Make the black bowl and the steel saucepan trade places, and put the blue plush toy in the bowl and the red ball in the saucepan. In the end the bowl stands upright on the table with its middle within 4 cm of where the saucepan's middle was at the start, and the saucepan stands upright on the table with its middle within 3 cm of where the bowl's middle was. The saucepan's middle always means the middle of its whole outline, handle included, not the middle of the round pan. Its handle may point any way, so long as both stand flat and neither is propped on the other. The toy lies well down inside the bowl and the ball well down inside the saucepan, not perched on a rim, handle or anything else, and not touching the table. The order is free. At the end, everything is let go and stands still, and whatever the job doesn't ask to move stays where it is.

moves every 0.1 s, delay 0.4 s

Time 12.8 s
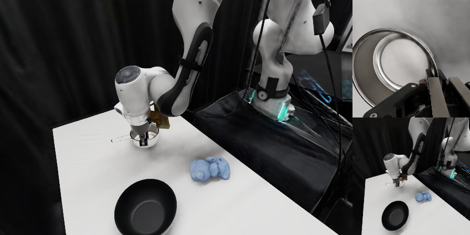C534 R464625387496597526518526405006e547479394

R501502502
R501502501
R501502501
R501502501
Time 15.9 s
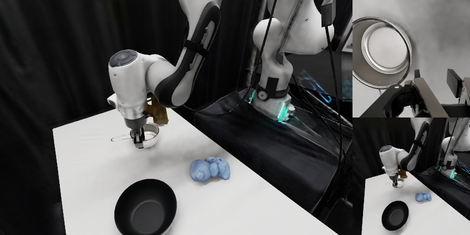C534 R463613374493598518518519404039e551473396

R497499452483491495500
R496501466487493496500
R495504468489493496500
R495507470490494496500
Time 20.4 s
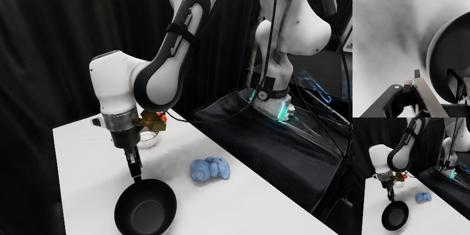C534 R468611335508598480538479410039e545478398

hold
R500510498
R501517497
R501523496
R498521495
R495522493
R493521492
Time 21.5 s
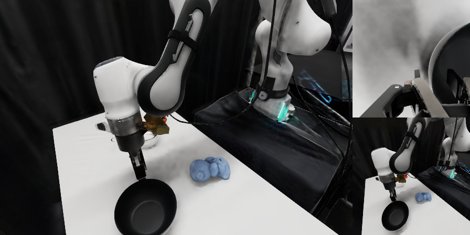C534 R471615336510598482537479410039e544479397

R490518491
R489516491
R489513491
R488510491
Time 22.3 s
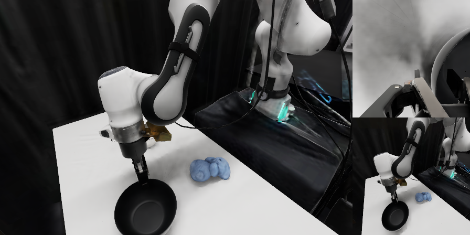C534 R472620336510598482537479410039e543482396

R492507495
R495504497
R498501499
R499499500
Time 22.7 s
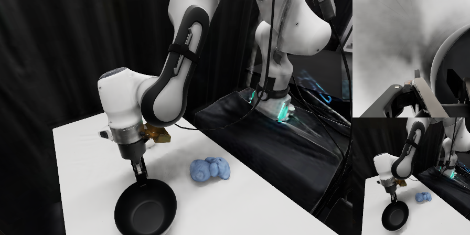C534 R470621334509598481538479410039e542483396

R501498501
R502498501
R502498501
R502498501
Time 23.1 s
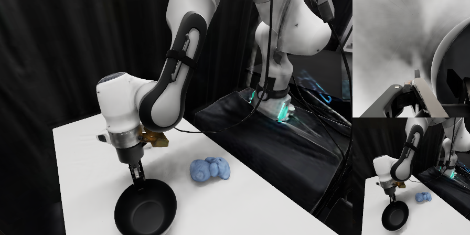C534 R469623333508598481538479410039e541485395

R502498502
R502498502
R502498502
R502498501
R502498501
R502498501
R502498501
R503498501
R503499501
R503499501
R503500502
R502500502500501499462
R502500501500501499462
R501500501500501499465
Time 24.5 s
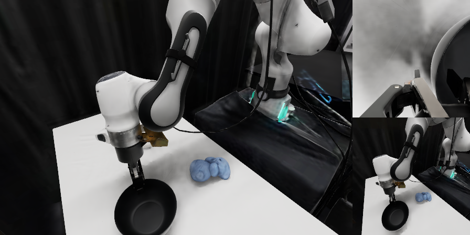C534 R468622333507598480538479410039e541485395

R501500500500501499474
R500500500500501499484
R500500500500501499494
hold
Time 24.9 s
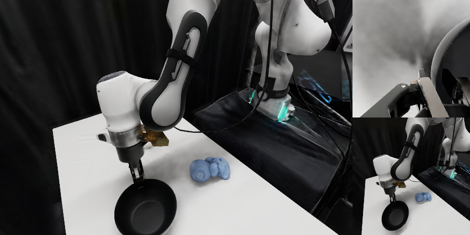C534 R469622333508598481538479410021e541485395

hold
hold
hold
hold
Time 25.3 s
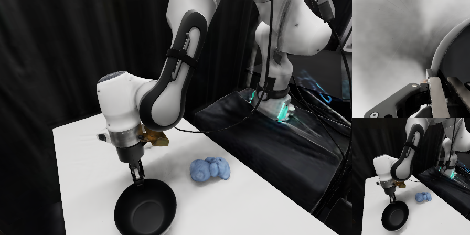C534 R469622333508598481537479409004e541485395

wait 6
R499485499
R499470499
R498471499
R498476499
R500486500
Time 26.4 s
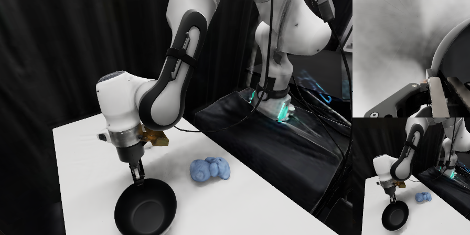C534 R469622334509598481536479409004e542484395

R501495501
R502499501
R502500501
hold
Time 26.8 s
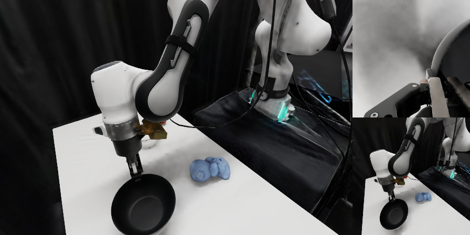C534 R468615333509598481537479409004e543482396

hold
hold
R500498500
R499498499
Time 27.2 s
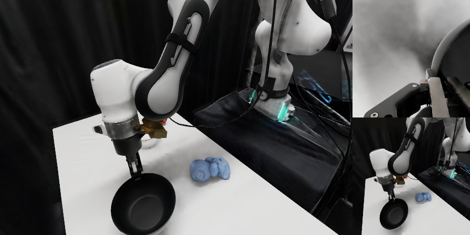C534 R469615333509598481537479409004e544481396

hold
hold
hold
hold
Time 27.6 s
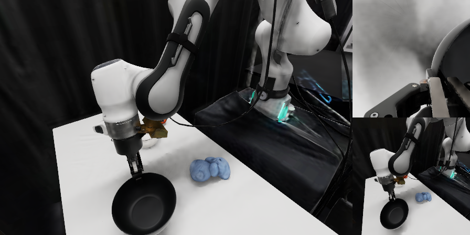C534 R469615334509598481536479409004e544481396

hold
hold
hold
R495497511500498500497
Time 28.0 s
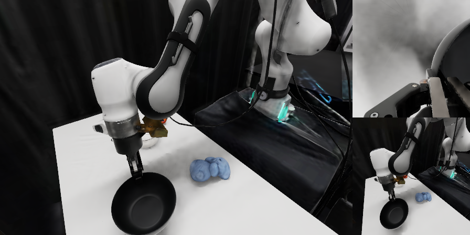C534 R469614334509598481536479409004e544480396

R490494522
R485494534500496500497
R483494543500493500497
R484496547500491500497
R486497547501490499497
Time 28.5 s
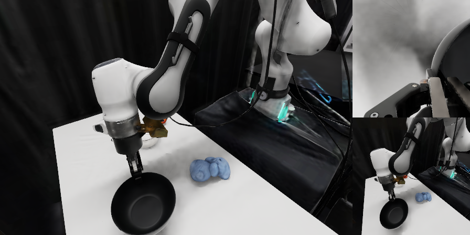C534 R468614334508598481536479409004e544480397

R488498546501490498497
R489498545501490497497
R488500545501490497497
R486500544501490498497
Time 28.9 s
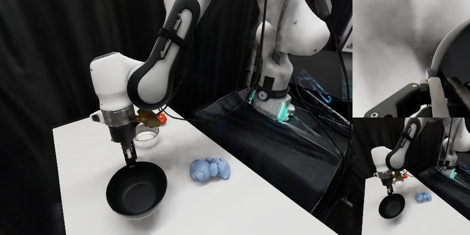C534 R461613345506598480538479410004e542480401

R489500531501491498497
R489503527501492498497
R489505523501492497497
R488507523501492497497
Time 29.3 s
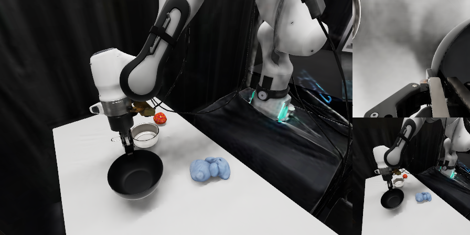C534 R457614359507598481543479412004e541480406

R489508518501493497497
R490513514500494498497
R492516509500495498497
R493517506500495498497
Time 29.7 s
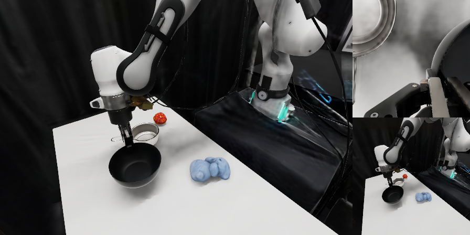C534 R454614367508598481547480414004e540480410

R492517504500496498497
R491516504500496499497
R490515504500496499497
R490515504500496499497
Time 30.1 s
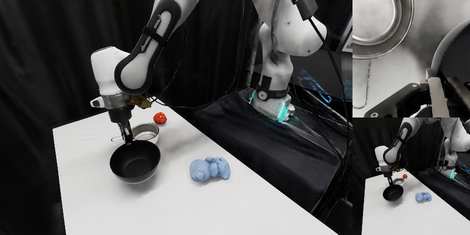C534 R453616371509598482548479415004e538481411

R489514504500496500497
R490511504500496500497
R490509503500496500497
R490507503500496500497
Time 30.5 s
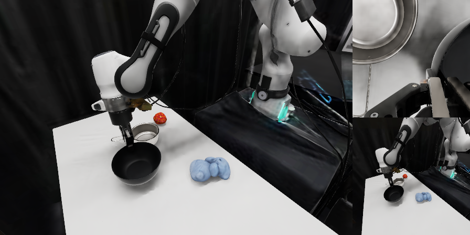C534 R453619372510598482548479415004e537483411

R490506502500496500497
R491506502500496500497
R491506502500496500497
R493506502501497500497
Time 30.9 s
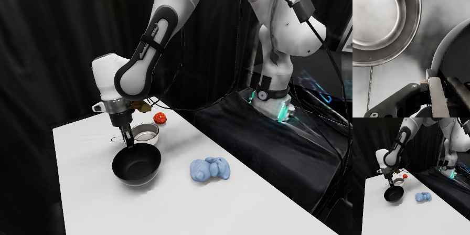C534 R453620372511598482548479415004e536484411

R495505502
R499503501
R501500499
R502500499
R503500499
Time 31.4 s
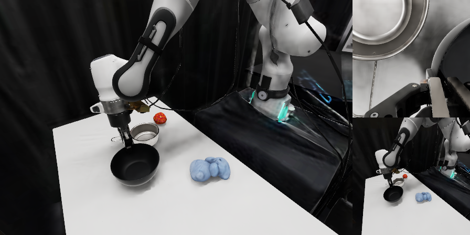C534 R451622373510598482550479416004e535486411

R503500500
R503500500
R503500500
R503500500
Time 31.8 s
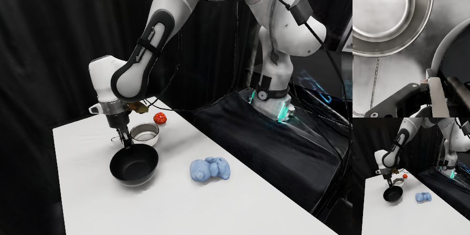C534 R450622373511598482551479416004e534487411

R503500500
R503500500
R503500500
R502500500
R502500500
R502500500
R502500500
R502500500
R502500500
R502500501500500500535
R502500501500500500535
R501500501500500500532
R498498501500500501523
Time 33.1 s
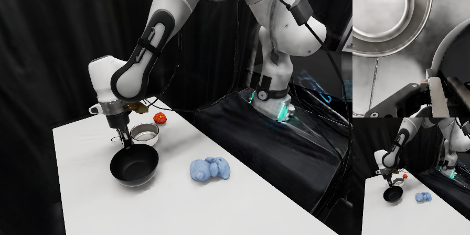C534 R450622373511598483551479416004e534487410

R496497501499500501514
R496497501499500501505
R496497501
R496497500
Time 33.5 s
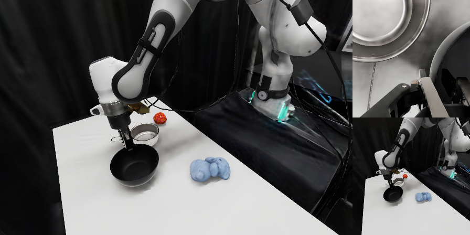C534 R452623372512598483551479416029e534487410

R497497500
R497498500
R498499499
hold
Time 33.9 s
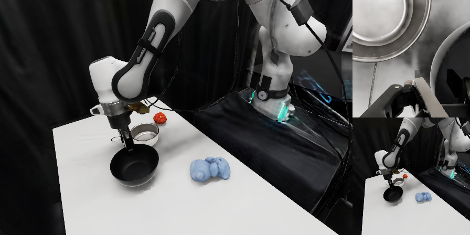C534 R451623373512598483551479416038e535487410

R499501498
R498487500
R497473503
R500461509503498502500
